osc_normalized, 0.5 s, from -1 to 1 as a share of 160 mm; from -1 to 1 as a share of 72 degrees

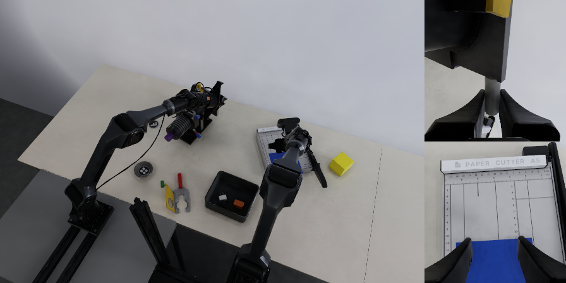R 506 -286 90, 41 22 -89, 46 -89 -1, 51. L 595 13 151, 73 -33 -60, 58 -15 80, 15. Camera -275 -278 1154, 54 21 -82, 36 -93 0

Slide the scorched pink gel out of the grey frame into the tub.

[0.000, 0.000, 0.000, 0.000, 0.000, 0.000, -0.01, -0.005, 0.001, 0.330, -0.006, -0.017, 0.000, 1.00]
